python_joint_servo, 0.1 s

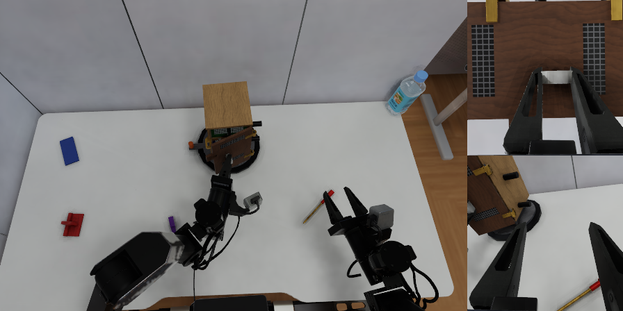R joints 10 71 -6 -62 6 16, 286 -259 179, 96 27 -7, 24 -93 -28, 56. L joints -51 125 -52 -75 35 91, 402 -11 134, 96 -27 -1, -1 1 -100, 26. Camera 72 -12 879, 42 -1 -91, -5 -100 -1
right.servo_j([0.181, 1.234, -0.110, -1.078, 0.113, 0.277])
right.gripper.move(0.056)
left.servo_j([-0.895, 2.177, -0.915, -1.306, 0.617, 1.594])
left.gripper.move(0.026)

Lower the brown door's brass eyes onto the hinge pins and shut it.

right.gripper.move(0.057)
left.servo_j([-0.865, 2.158, -0.892, -1.319, 0.537, 1.594])
left.gripper.move(0.000)
